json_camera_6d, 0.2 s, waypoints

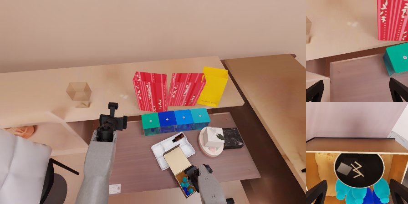R 239 466 904, -1 57 82, 49 72 -49, 84. L -201 85 822, -4 -22 97, 99 9 6, 89. Base. Camera 1070, -2 -60 -80
{"right": {"position": [0.239, 0.466, 0.904], "rotation": [0.870, -0.399, 0.289, 0.492, 0.717, -0.494], "gripper": 0.084}, "left": {"position": [-0.201, 0.085, 0.822], "rotation": [0.102, -0.970, -0.220, 0.994, 0.092, 0.058], "gripper": 0.089}, "base": [0.000, 0.000, 0.000]}

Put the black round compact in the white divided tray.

{"right": {"position": [0.239, 0.469, 0.907], "rotation": [0.868, -0.404, 0.288, 0.497, 0.713, -0.495], "gripper": 0.085}, "left": {"position": [-0.201, 0.085, 0.822], "rotation": [0.102, -0.970, -0.219, 0.994, 0.091, 0.058], "gripper": 0.089}, "base": [0.000, 0.000, 0.000]}
